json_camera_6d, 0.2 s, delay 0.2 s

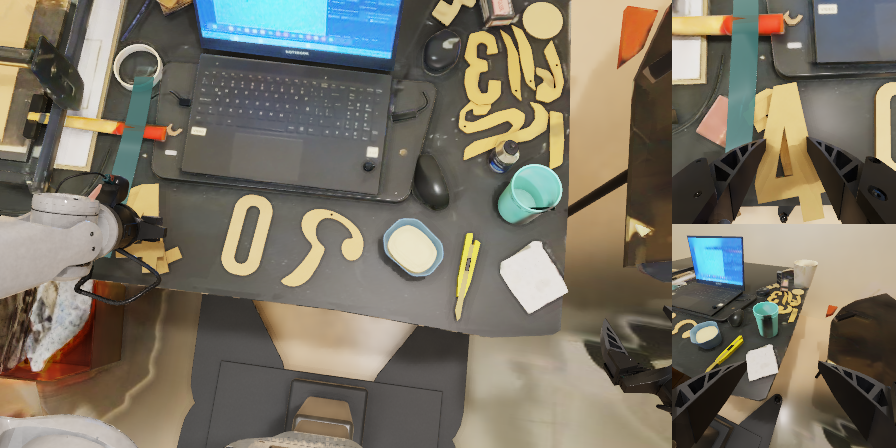R 432 145 807, -17 -64 75, 98 -20 4, 89. L -335 -1 974, 3 -6 100, 99 14 -3, 56. Camera 998, 0 -23 -97
{"right": {"position": [0.432, 0.145, 0.807], "rotation": [-0.127, -0.738, -0.662, 0.978, -0.205, 0.041], "gripper": 0.089}, "left": {"position": [-0.335, -0.001, 0.974], "rotation": [0.135, -0.989, -0.063, 0.990, 0.137, -0.027], "gripper": 0.056}}

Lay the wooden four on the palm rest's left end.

{"right": {"position": [0.432, 0.145, 0.807], "rotation": [-0.127, -0.738, -0.662, 0.978, -0.205, 0.041], "gripper": 0.089}, "left": {"position": [-0.338, -0.101, 0.986], "rotation": [0.214, -0.975, -0.051, 0.976, 0.212, 0.052], "gripper": 0.015}}
